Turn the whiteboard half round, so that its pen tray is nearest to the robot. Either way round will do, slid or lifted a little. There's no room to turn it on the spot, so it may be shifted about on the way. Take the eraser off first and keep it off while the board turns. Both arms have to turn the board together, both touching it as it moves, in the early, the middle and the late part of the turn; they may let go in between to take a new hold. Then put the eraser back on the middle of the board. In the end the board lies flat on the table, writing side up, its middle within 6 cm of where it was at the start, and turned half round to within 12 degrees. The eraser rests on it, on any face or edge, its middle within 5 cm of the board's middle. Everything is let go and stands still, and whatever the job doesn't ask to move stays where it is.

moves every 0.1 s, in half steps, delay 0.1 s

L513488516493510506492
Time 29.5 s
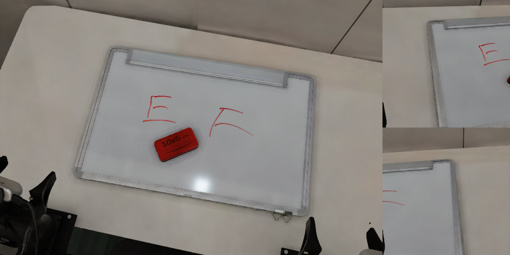C570 R569666268514545588598506482100 L425670295530551581595491470100

L528478529486520509492
L562470561475536517500
L589464586470548523500
L616482599470552524500
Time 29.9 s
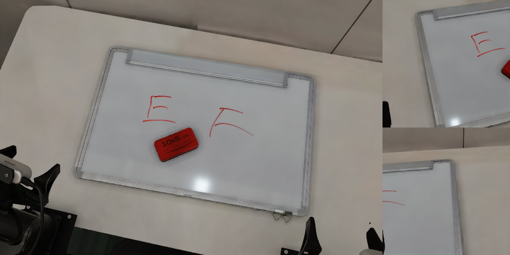C570 R569666268514545588598506482100 L430668302535563570591495460093

L630502598472552524500
L636530586474548524500
L635548578477544525500
L635568562481542524500
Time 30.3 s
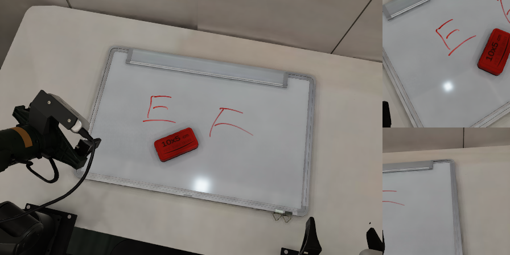C570 R569666268514545588598506482100 L451670317540580545576498435093

L637582549482540520500
L630598535482536520500
L623608524484534520500
L614616509485532517500
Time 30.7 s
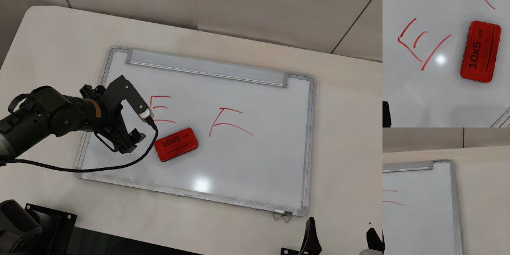C570 R569666268514545588598506482100 L472686326535590525560499420093

L604624501487530515500
L584616493490524512500
L569606490492520510500
L547582490495512505500
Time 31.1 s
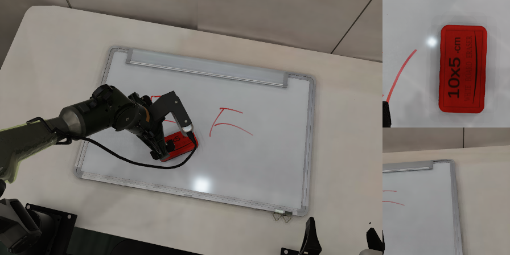C570 R569666268514545588598506482100 L489710325527596511545498411093

L531564494496508503500
L520536496
L512516498
L510504498
